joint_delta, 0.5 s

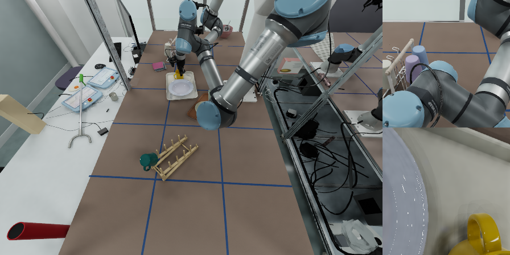R joints 36 -48 84 -91 108 33, 517 -140 67, 5 -10 -99, 48 -87 11, 13. L joints -53 -128 -113 -129 -142 -8, 414 36 483, -2 -77 -64, -100 2 0, 88. Camera 377 1048 914, 2 -57 -82, -100 -3 -1

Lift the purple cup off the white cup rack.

R522493575426512481511
